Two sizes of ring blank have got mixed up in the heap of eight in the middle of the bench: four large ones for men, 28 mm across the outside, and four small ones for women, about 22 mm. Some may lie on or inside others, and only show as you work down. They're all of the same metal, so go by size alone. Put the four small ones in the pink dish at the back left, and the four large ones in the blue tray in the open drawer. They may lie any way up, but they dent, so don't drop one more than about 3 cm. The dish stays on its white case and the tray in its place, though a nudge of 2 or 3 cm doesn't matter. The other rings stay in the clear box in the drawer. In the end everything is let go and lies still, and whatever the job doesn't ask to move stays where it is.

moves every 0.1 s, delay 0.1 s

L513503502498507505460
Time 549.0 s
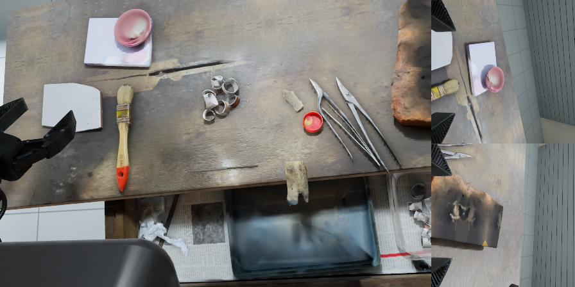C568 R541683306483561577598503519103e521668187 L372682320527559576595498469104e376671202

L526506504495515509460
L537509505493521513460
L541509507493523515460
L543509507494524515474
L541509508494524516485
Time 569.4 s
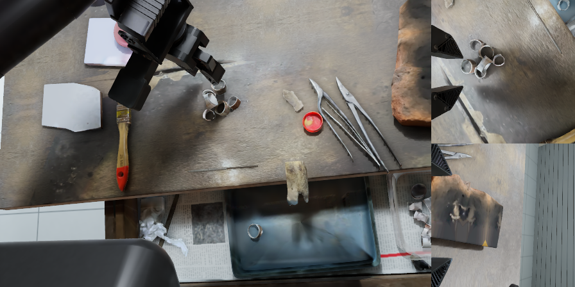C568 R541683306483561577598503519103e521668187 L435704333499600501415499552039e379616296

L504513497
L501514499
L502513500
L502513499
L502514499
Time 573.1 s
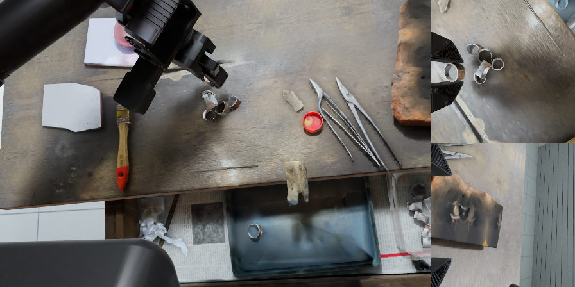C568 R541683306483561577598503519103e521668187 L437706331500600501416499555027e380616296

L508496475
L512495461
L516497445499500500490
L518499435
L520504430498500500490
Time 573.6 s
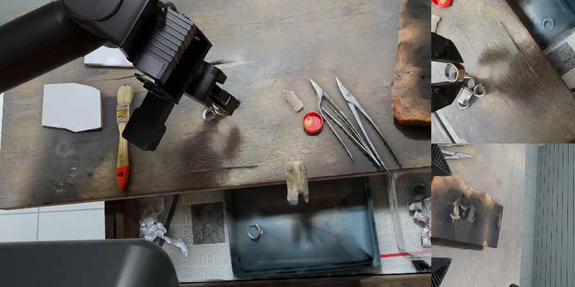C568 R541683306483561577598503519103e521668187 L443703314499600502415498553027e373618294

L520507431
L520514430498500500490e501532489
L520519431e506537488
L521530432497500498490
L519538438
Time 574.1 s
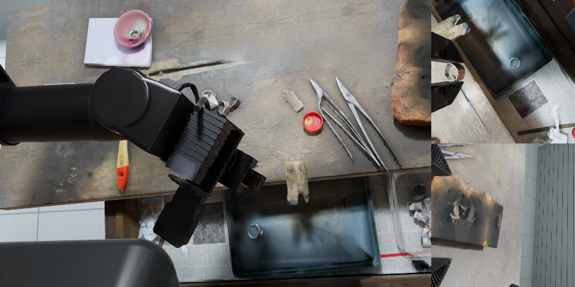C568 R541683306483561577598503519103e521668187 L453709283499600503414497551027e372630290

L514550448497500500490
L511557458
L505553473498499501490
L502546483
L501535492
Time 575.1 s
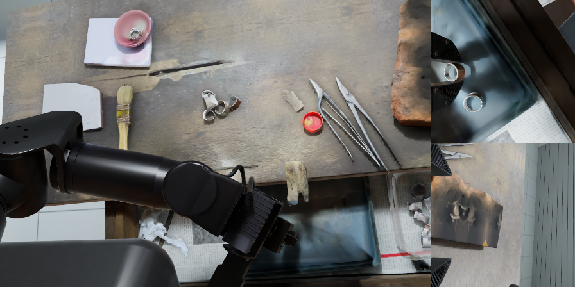C568 R541683306483561577598503519103e521668187 L458744265499600502414498550027e381649281

L501505496
L500503497
L501502497
L500502497
L500501497
L501501497
L501501498
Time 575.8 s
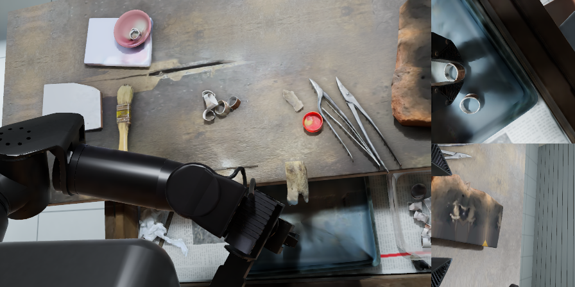C568 R541683306483561577598503519103e521668187 L458745264499600501414499550027e382649280

hold
hold
hold
hold
L500500500500499500516
L500500500500499500516
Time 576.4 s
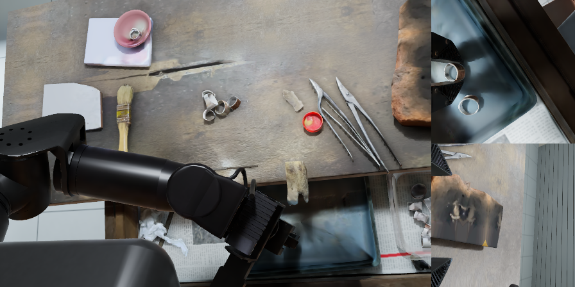C568 R541683306483561577598503519103e521668187 L458746264499600501414499550027e382650280

L500500500500500500513
L500499501500500500505
L500499501
L500500501
L499500501
hold
L499484501500502500500
L500469501500505500500
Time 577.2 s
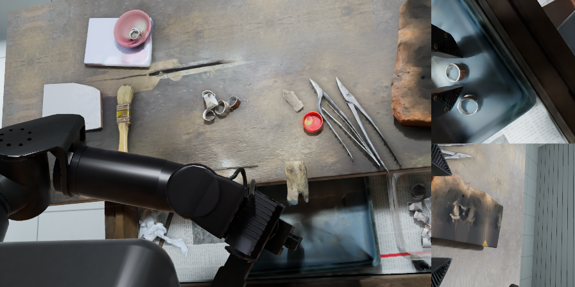C568 R541683306483561577598503519103e521668187 L458745263499600500414499551041e381649281

L499451510501507499500
L497440516501509499500
L493438528502510499500
L490440537502510499500
L485448549502509499500
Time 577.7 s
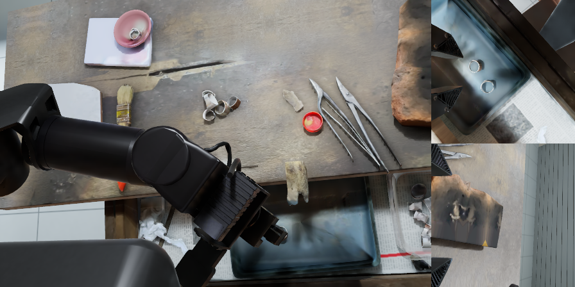C568 R541683306483561577598503519103e521668187 L455719268499600498423500564041e377637288

L481455556503509499500e485461513
L477467564503508500500e487467509
L476476566502508500500
L475486568502507500500
L474493568502508500500
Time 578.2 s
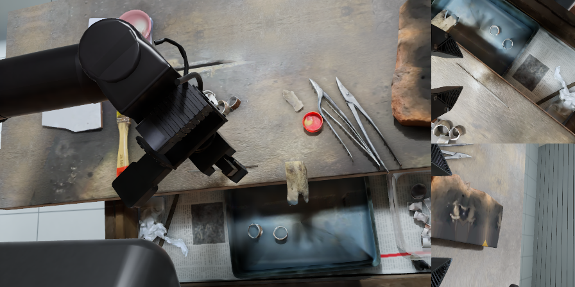C568 R541683306483561577598503519103e521668187 L444702295500600499437500577041e373621293

L477500559501507500500
L482504550501505500500
L488508534500504500500
L493511521499503499500
L498512510e504494502
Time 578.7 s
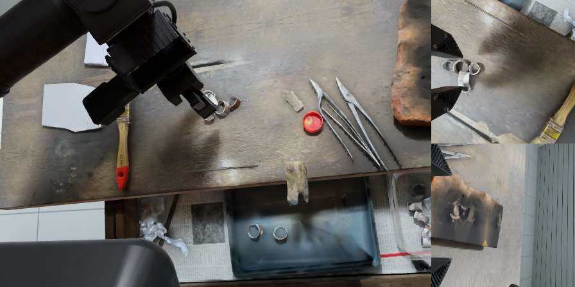C568 R541683306483561577598503519103e521668187 L433703321499600502446498584041e377620295

L498510507500502500500e502494502
L499510505
L501511501
L502513498
L502513497e501493502
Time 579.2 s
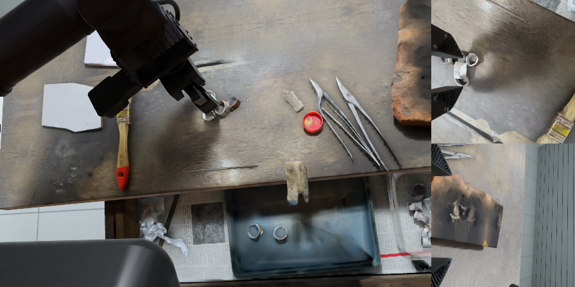C568 R541683306483561577598503519103e521668187 L432709324499600502448498585041e378619295

L502511497e500488503
L496505503
L498501503
hold
hold
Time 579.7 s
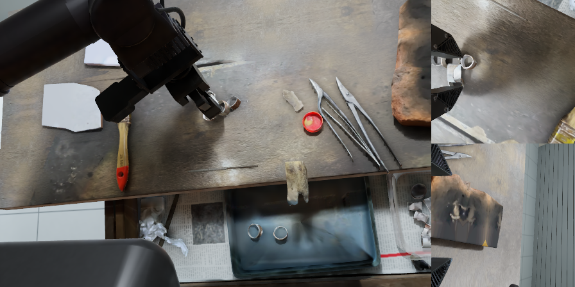C568 R541683306483561577598503519103e521668187 L433713323500600501448499585041e378618296

hold
L501500501500500500476
L500500501500500500476
L500500501500500500483
L500500500500500500491
L500500500500500500491
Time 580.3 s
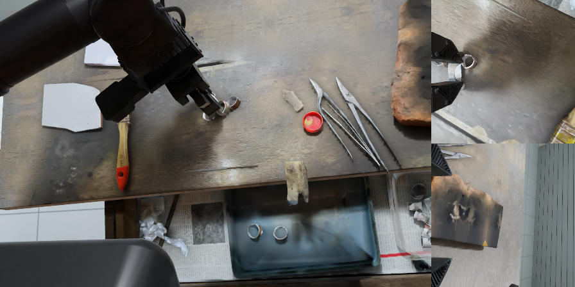C568 R541683306483561577598503519103e521668187 L433713323500600501448499586027e378617296

L500500500500500500491
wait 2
L500488500
L500475500
L500481503
L500493504e499489502
Le499492501
L498499501
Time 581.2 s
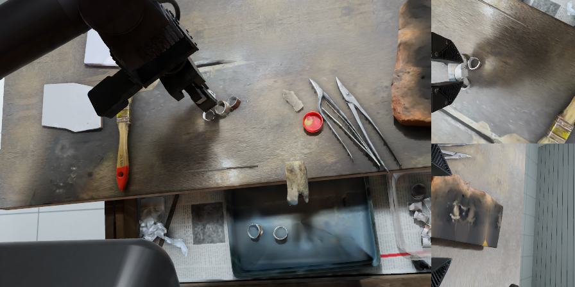C568 R541683306483561577598503519103e521668187 L433707323500600501448500585027e378613296

hold
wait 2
L503499485500497500490
L506497470500494500490
L507499454500491501490
L509500443500489501490e478499494
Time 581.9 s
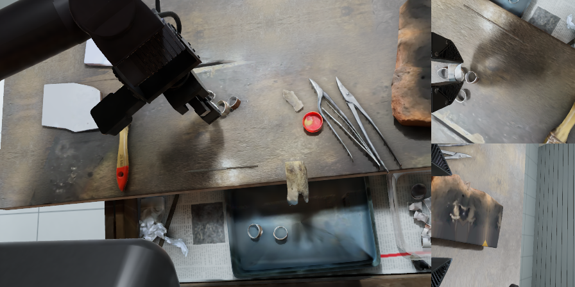C568 R541683306483561577598503519103e521668187 L436706315500600501442499582027e375613296

L509503436499489501490
L509505435499489500490
L510512431499489500490
L511516428498489500490
L511524428497489500490
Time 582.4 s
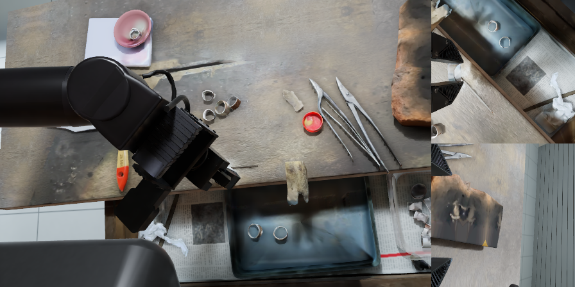C568 R541683306483561577598503519103e521668187 L442708285499600504425497566027e367619291

L511530431497489500490e503552481
L510541438497490500490e505555477
L510549445496490499490
L504549462496491500490
L500545476497492500490
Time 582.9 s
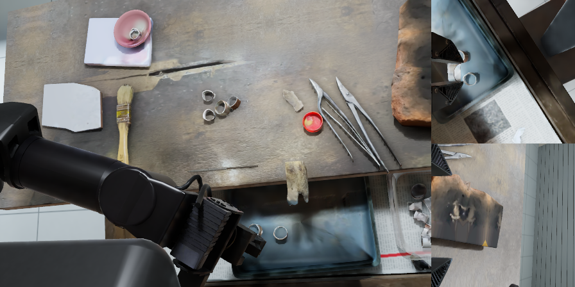C568 R541683306483561577598503519103e521668187 L447726259500600503413498549027e368640283

L499535489498495501490
L498527492
L500519497
L499515496
L500511496
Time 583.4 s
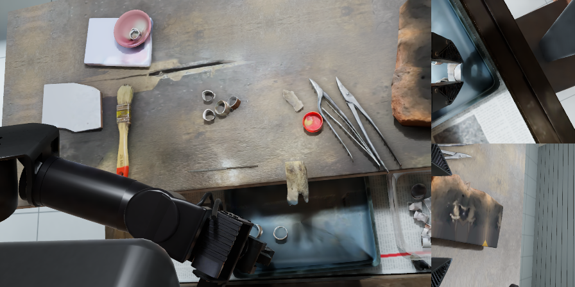C568 R541683306483561577598503519103e521668187 L447741256499600501410499543027e370647279

L499509497
L500505497
L500502497
L500501497
L499501498
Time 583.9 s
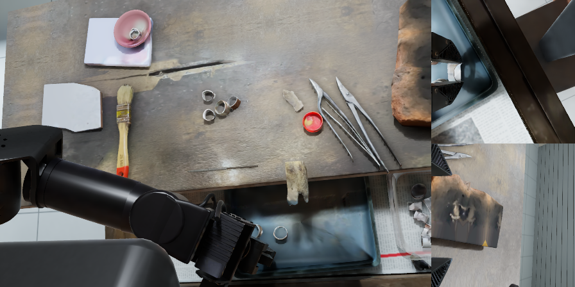C568 R541683306483561577598503519103e521668187 L447743255499600501410499544027e371648278

L500501498
L500501498
hold
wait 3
L500500500500500500514
L500500500500500500511
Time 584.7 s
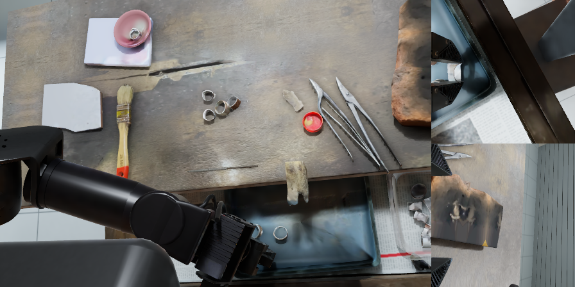C568 R541683306483561577598503519103e521668187 L447743255499600500410499544027e371648278

L500500500500500500508
hold
hold
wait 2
L500486501500497500500
L499472503500494500500
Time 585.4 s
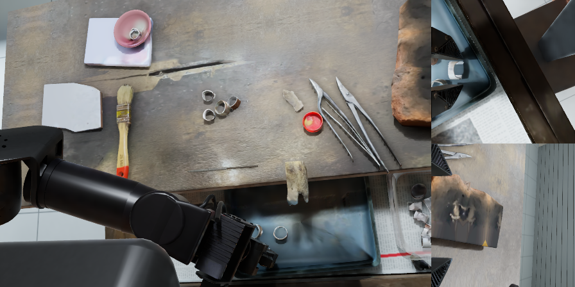C568 R541683306483561577598503519103e521668187 L447742255499600500410499543036e370648278

L499455514501490499500
L496444525501487499500
L494446541501485499500
L491451552502484499500
L488460563503484499500
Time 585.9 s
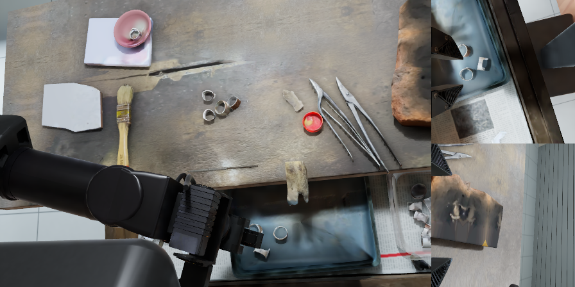C568 R541683306483561577598503519103e521668187 L444720264498600498403499524036e362640280

L487467566503485500500
L485476571503484500500
L485481572502484500500
L483487573502484500500
L484490574502484500500
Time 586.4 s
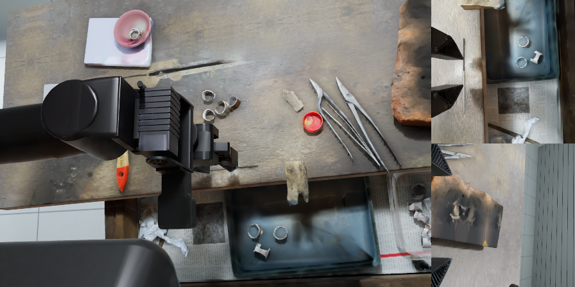C568 R541683306483561577598503519103e521668187 L438708295499600498400499497036e355629282

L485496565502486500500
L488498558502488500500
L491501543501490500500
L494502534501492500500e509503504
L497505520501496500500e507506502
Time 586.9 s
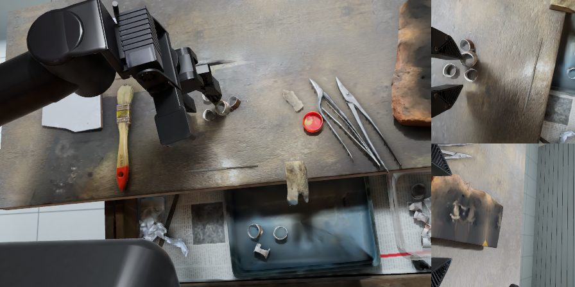C568 R541683306483561577598503519103e521668187 L431708323499600500403499475036e357626285

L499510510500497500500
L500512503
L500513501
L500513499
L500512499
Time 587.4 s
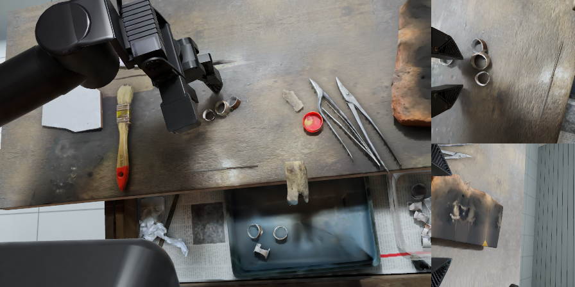C568 R541683306483561577598503519103e521668187 L430713327499600500404499471036e359628285

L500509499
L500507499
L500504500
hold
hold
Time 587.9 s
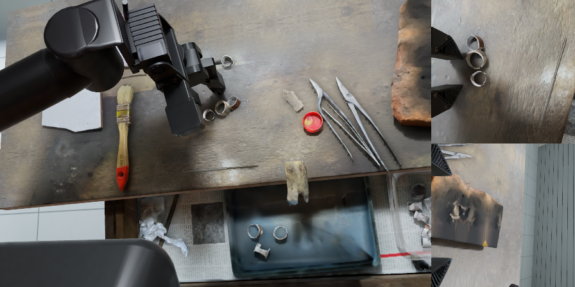C568 R541683306483561577598503519103e521668187 L430717327499600500404499471036e360629285

hold
L500497500500500500506
L500494500500500500506
L503483504
L504473509
L513474526
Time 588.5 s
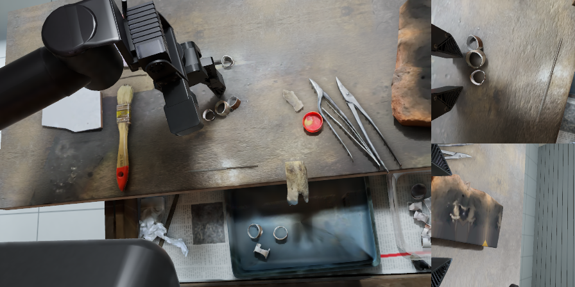C568 R541683306483561577598503519103e521668187 L430714327498600499404498471041e362629286

L521481538
L521490538
L519496533
L513503521
L508507512
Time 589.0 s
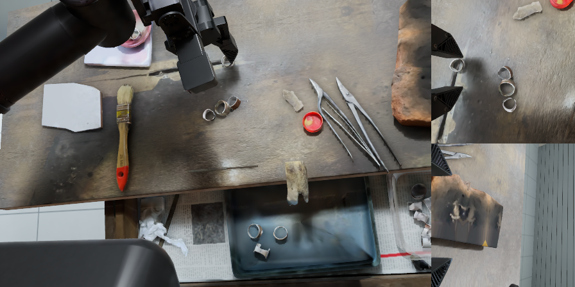C568 R541683306483561577598503519103e521668187 L439709341499600499404499471041e374626292

L502510506
L500512503
L500513500
L500512499
L500509499
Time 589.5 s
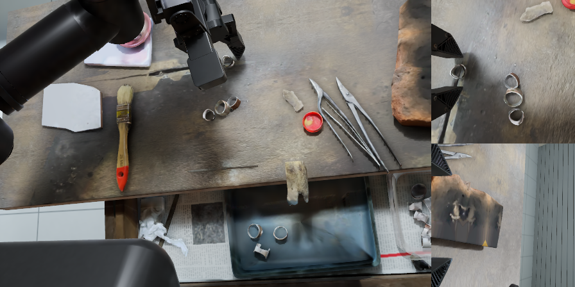C568 R541683306483561577598503519103e521668187 L440715344499600500404499471041e378627293

L500507499
L500504499
hold
hold
hold
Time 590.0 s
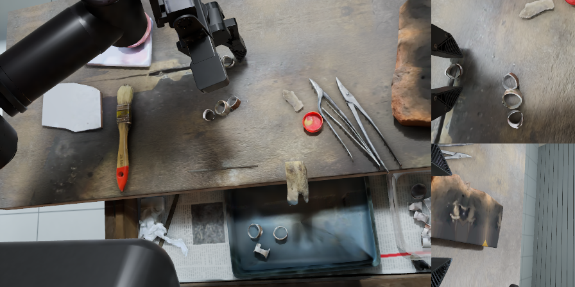C568 R541683306483561577598503519103e521668187 L440717344499600500404499471041e379628293

L500500500500500500469
L500500500500500500469
L500500500500500500478
L500500500500500500491
L500500500500500500491
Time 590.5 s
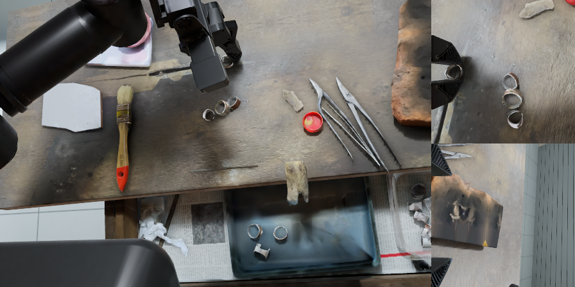C568 R541683306483561577598503519103e521668187 L440717343499600500404499471021e379628293

L500500501500500500490
hold
hold
L500487500
L500475500
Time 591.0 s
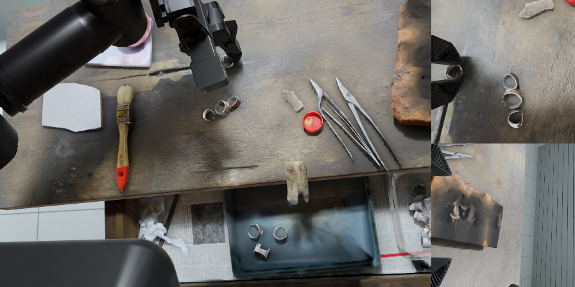C568 R541683306483561577598503519103e521668187 L440717343499600499404499472021e379628293

L501479504
L500489506
L500496503
L500496502
L500496502
L500496503
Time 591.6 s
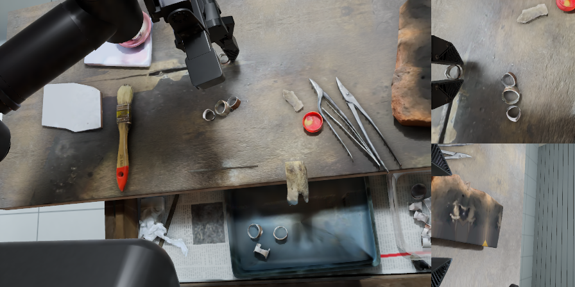C568 R541683306483561577598503519103e521668187 L440712343499600499404499472021e377626293

L500497502
L500498501
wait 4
L498500501
L497499502
L484495508500496500490
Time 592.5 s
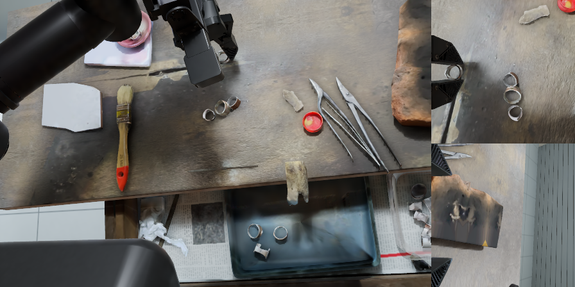C568 R541683306483561577598503519103e521668187 L440711344499600500404499471021e376626293

L472491514500493500490
L455487522500489500490
L445485527500487500490
L438485530501485501490
L438486530501485500490
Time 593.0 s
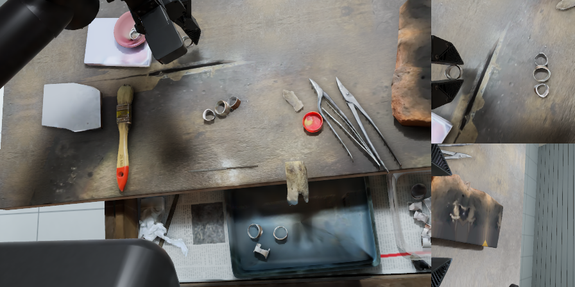C568 R541683306483561577598503519103e521668187 L421705353499600499410499456021e369622292

L441489528500486500490
L443491528500486500490e498497500
L456497522500490500490e505500502
L468505514500492500490
L483512507500495500490
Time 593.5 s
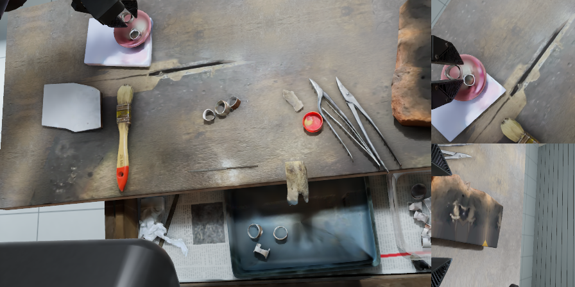C568 R541683306483561577598503519103e521668187 L393701366499600500422499437021e366619291

L490514504499496500490
L496515500
L500515498
L501513497
L500512497
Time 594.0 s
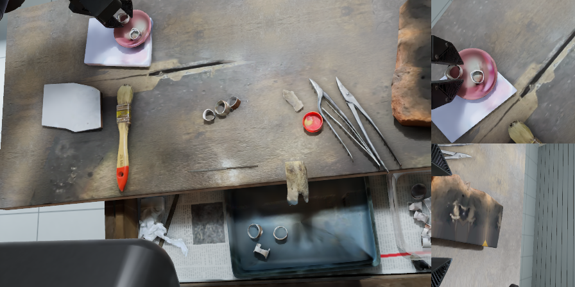C568 R541683306483561577598503519103e521668187 L390705369500600500425500433021e371620293

L500508497
L500505497
L500504497
L500504497
L500504497
L500504497
L499503498
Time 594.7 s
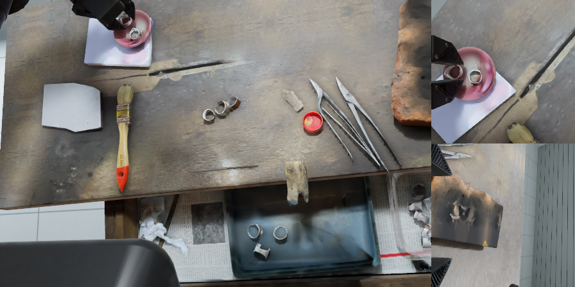C568 R541683306483561577598503519103e521668187 L390707368499600500425499434021e372621293

L500502499
hold
hold
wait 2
L500500500501500500514
L500500500501500500507
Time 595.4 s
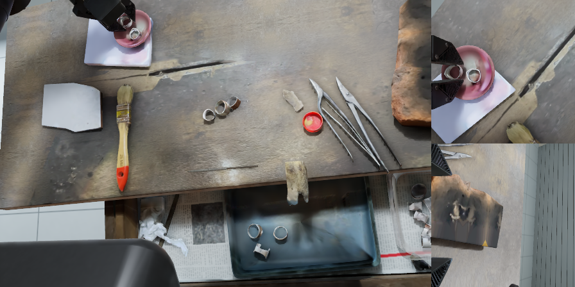C568 R541683306483561577598503519103e521668187 L390708368499600499425499434022e372621293

hold
hold
hold
hold
hold
